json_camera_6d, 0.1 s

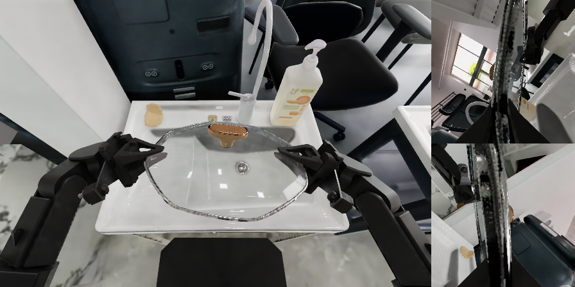R 132 21 384, -93 -34 -16, 37 -78 -50, 10. L -111 19 381, 96 -18 -20, 25 82 51, 13. Base. Camera 568, 0 -51 -86
{"right": {"position": [0.132, 0.021, 0.384], "rotation": [-0.044, 0.526, -0.849, 0.370, -0.781, -0.503], "gripper": 0.010}, "left": {"position": [-0.111, 0.019, 0.381], "rotation": [-0.070, 0.546, -0.835, 0.254, 0.819, 0.514], "gripper": 0.013}, "base": [0.000, 0.000, 0.000]}

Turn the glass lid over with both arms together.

{"right": {"position": [0.127, 0.019, 0.380], "rotation": [-0.032, 0.653, -0.757, 0.371, -0.695, -0.615], "gripper": 0.000}, "left": {"position": [-0.118, 0.026, 0.393], "rotation": [-0.045, 0.656, -0.753, 0.231, 0.740, 0.631], "gripper": 0.000}, "base": [0.000, 0.000, 0.000]}
